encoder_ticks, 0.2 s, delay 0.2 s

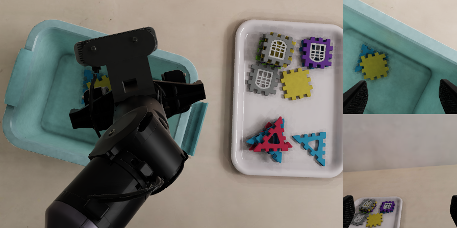R joints -3 -1 0 5 12 2, 188 -281 225, 99 11 -12, 9 -99 -12, 100. L joints -41 99 -67 20 49 -65, 328 114 128, 35 5 -93, 26 -97 4, 75. Camera 264 103 729, 5 -6 -100, 3 -100 7
2012,2037,2049,2106,2182,2066,100,1583,3180,1287,2278,2601,1311,75

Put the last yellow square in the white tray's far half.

2012,2037,2049,2106,2182,2066,100,1611,3220,1360,2339,2555,1165,76
